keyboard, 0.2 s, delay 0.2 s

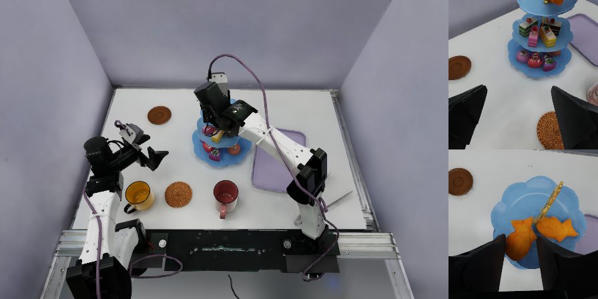R -20 679 567, -12 55 82, 99 1 13, 43. L -220 710 447, 65 16 75, 76 -1 -66, 92. Camera 933, 2 86 52, 100 -2 0

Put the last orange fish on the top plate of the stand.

R> a1 r1 s1 x43
